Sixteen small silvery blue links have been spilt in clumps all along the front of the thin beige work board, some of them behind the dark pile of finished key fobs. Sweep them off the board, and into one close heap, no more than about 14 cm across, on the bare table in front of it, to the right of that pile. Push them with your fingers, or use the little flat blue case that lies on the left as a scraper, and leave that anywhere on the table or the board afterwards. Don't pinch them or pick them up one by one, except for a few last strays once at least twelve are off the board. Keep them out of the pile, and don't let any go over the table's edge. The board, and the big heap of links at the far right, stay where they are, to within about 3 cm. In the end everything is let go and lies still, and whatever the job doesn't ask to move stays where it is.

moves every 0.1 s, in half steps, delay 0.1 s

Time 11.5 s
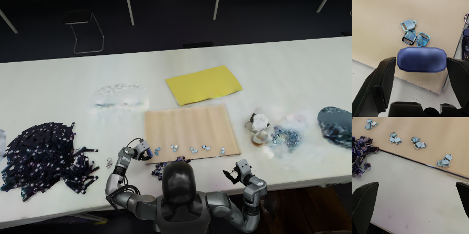C558 R569738324456559567587509549082e578732263 L463765353559575530546499411055e433723292

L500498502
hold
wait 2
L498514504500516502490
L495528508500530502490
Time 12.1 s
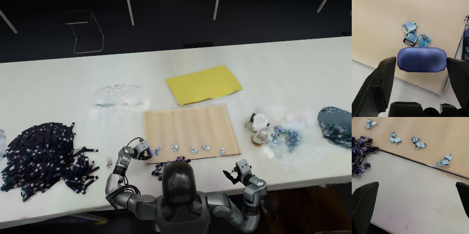C558 R569738324456559567587509549082e578732263 L463764354560574530546499411055e433723293

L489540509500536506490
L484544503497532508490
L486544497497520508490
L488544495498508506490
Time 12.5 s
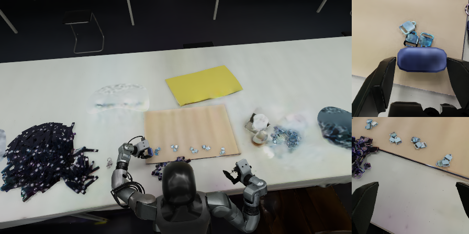C558 R569738324456559567587509549082e578732263 L463768356565573520530500405055e438725299

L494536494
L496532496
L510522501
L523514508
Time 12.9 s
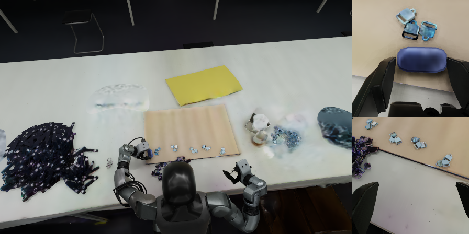C558 R569738324456559567587509549082e578732263 L462774355565574518527500404055e440727301

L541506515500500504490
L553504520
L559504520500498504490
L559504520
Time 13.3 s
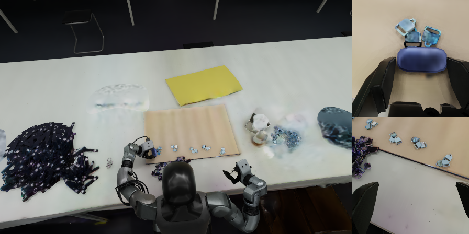C558 R569738324456559567587509549082e578732263 L470775358564574518528500404055e443728303

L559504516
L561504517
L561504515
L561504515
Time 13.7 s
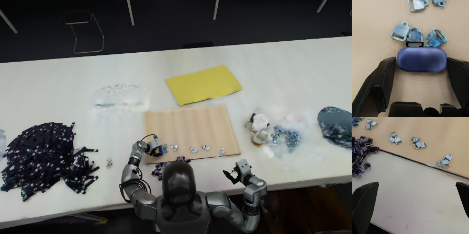C558 R569738324456559567587509549082e578732263 L479775362564575519529499404055e446729306

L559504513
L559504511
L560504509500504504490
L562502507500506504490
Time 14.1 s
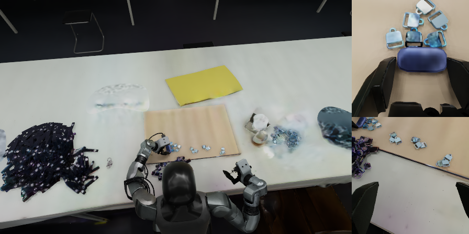C558 R569738324456559567587509549082e578732263 L491775364564575518529499404055e453730310

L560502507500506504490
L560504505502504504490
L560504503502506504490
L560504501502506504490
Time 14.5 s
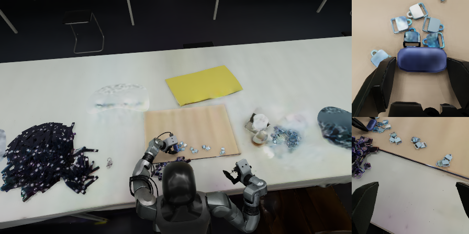C558 R569738324456559567587509549082e578732263 L503775365565574516526498404055e460730313

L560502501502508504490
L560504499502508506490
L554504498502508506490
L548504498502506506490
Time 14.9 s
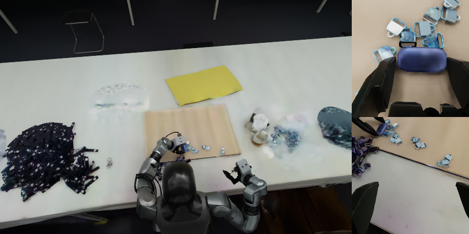C558 R569738324456559567587509549082e578732263 L514775365566574514523498403055e467729315

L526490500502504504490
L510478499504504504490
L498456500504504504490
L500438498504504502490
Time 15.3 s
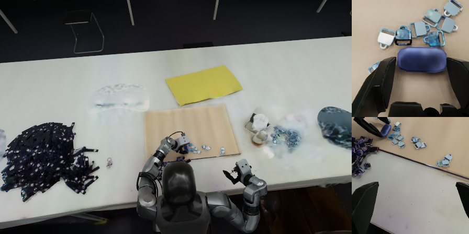C558 R569738324456559567587509549082e578732263 L517773365564575514522499403055e469728316

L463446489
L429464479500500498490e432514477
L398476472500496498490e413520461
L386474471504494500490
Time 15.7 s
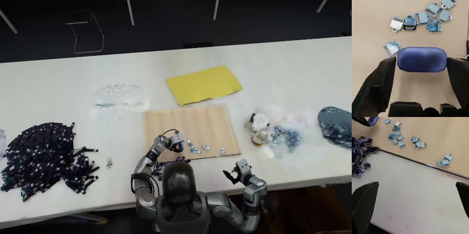C558 R569738324456559567587509549082e578732263 L507766363564575514525498403055e459727314

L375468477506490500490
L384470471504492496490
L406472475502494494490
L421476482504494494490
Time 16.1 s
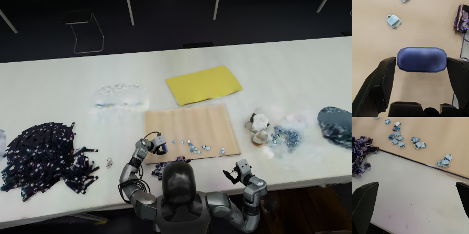C558 R569738324456559567587509549082e578732263 L482763359561576521533499406055e444728305

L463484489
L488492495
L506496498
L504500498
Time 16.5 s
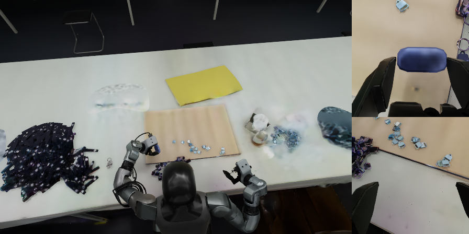C558 R569738324456559567587509549082e578732263 L474760358562575524536500407055e439726301

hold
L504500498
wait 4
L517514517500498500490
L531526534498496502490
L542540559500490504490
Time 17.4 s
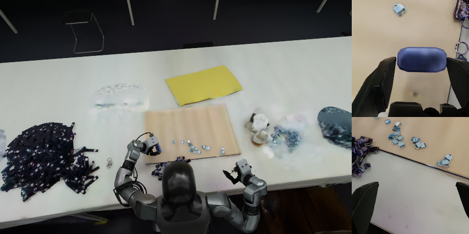C558 R569738324456559567587509549082e578732263 L477761359564573523535499406055e441727302

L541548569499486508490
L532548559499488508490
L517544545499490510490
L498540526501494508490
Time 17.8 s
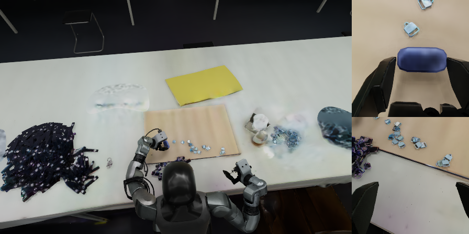C558 R569738324456559567587509549082e578732263 L487768369563574525540498408055e452728310

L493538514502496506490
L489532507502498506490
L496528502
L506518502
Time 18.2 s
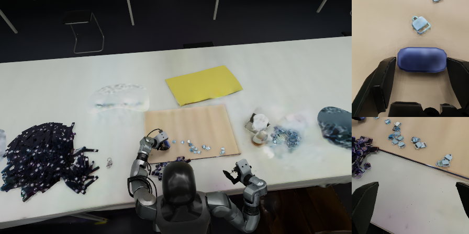C558 R569738324456559567587509549082e578732263 L487773371561574527542498409055e456729312

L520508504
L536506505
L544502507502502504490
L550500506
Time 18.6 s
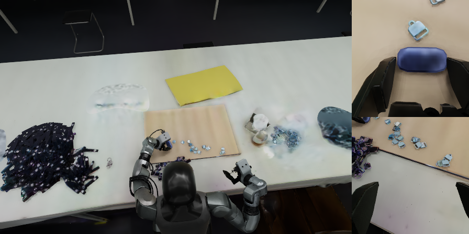C558 R569738324456559567587509549082e578732263 L490775371561574527542498409055e458730313

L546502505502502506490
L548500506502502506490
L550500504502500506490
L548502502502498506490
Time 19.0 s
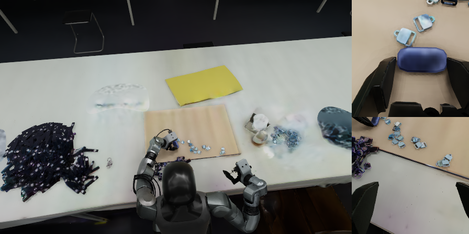C558 R569738324456559567587509549082e578732263 L502775372562574526541498409055e464730315

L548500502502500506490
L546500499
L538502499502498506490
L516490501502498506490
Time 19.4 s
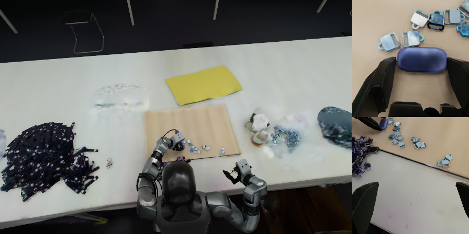C558 R569738324456559567587509549082e578732263 L511775371562574526541498409055e469729316

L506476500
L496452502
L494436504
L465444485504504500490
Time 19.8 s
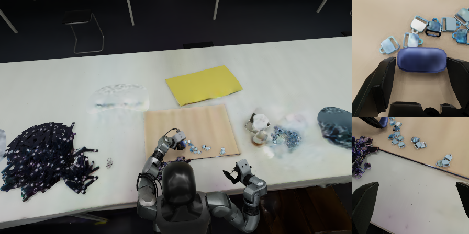C558 R569738324456559567587509549082e578732263 L511771372559576527542499409055e468729316

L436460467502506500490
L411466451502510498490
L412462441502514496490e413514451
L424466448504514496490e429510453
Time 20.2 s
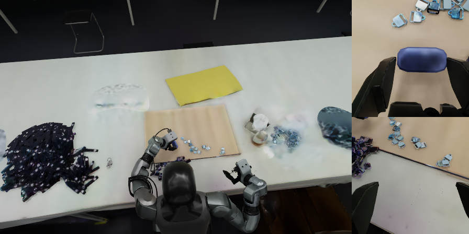C558 R569738324456559567587509549082e578732263 L497765366560576525541498409055e456729312

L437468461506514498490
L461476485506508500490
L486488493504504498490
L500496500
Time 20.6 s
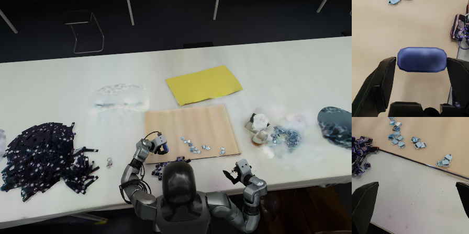C558 R569738324456559567587509549082e578732263 L486761360562575523536499407055e446730305

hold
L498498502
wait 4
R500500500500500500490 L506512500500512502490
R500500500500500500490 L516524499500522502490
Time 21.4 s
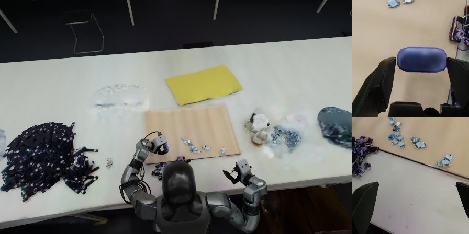C558 R569738324456559567587509549080e578732263 L487760359563574523534499406055e446730305

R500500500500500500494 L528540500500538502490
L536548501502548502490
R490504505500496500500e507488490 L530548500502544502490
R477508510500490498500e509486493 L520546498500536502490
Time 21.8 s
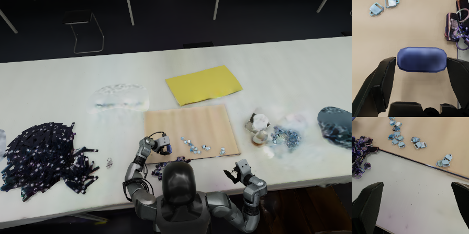C558 R569738324456559568587509549072e578732263 L492766359567573509514500401055e451730309

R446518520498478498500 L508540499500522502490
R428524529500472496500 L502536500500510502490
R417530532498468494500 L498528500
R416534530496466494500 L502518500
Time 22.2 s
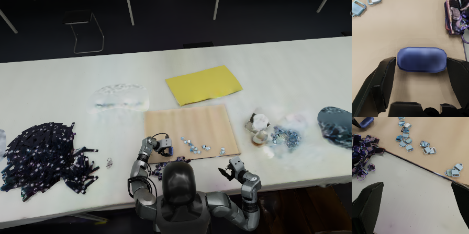C558 R561741328450560562581506559072e580732266 L494773359568573501502499400055e456730312

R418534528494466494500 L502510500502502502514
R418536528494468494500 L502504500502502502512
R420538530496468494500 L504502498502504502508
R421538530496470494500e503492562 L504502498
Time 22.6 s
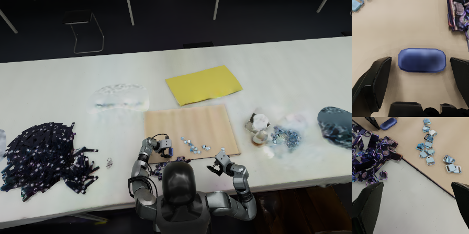C558 R546746334440562550567504574072e581733277 L494775359568574501502499400065e457730312

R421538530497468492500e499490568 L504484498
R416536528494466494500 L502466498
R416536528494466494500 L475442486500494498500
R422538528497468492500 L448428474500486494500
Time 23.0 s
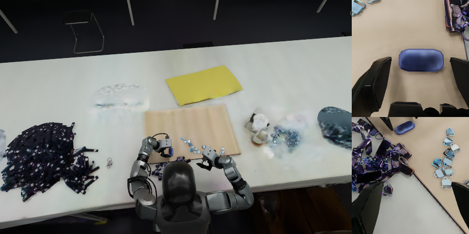C558 R532751340434565537551502586072e579732289 L493772359566575501502500400065e454730310

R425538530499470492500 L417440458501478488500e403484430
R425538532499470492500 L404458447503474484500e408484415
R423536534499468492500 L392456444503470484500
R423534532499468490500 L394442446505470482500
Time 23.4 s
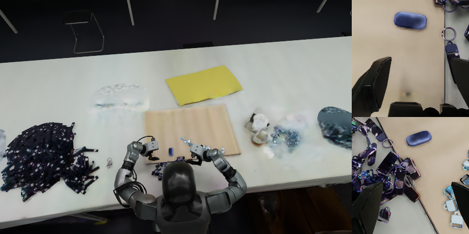C558 R519757346431568523534502594072e573731302 L474765351567574511518499402065e438727298

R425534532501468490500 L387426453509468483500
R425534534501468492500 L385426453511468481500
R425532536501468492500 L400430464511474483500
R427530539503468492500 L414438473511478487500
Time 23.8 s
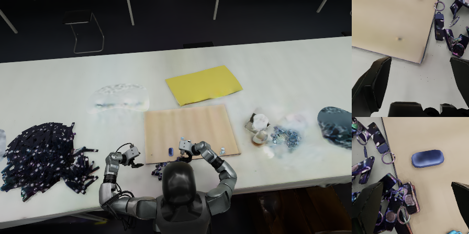C558 R505763352430571509515502599072e562730313 L452757340568569526538498407065e429720282

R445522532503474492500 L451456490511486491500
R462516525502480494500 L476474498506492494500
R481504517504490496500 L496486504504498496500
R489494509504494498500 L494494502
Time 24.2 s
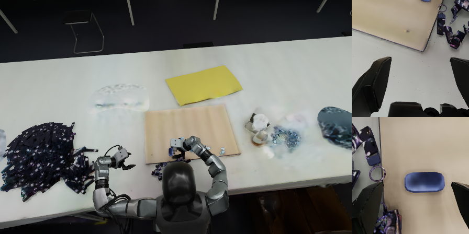C558 R496768356433574498501503600072e551727320 L444751338569564534544500410065e427716277

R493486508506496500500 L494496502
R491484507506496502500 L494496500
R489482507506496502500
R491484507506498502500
